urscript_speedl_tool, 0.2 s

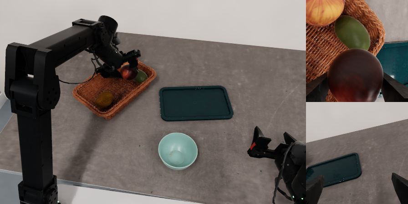R 321 553 338, -2 21 98, 96 28 -4, 88. L -86 603 620, 44 87 23, 89 -45 0, 59. Camera 722, 0 78 63, 100 0 0

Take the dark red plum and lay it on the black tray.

speedl(in_tool([-0.004, -0.097, 0.064, 0.24, -0.64, 0.06]), a=5) # right
rq_move(0) # right
speedl(in_tool([-0.059, 0.063, -0.005, -0.30, 0.22, 0.58]), a=5) # left
rq_move(202) # left
